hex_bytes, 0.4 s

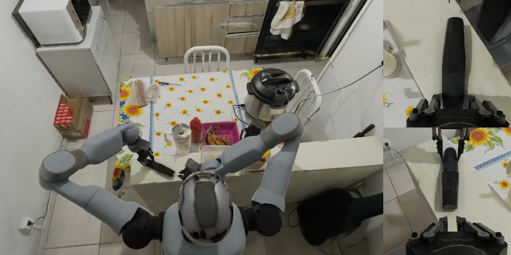R -88 1181 417, -53 81 25, 43 0 90, 16. L -247 1213 493, 23 97 -12, -44 -1 -90, 40. Camera 1229, -2 86 51, 100 2 0

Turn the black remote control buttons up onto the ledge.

87E8A370C84C8B07F35058357FC73E8178117F1BCA
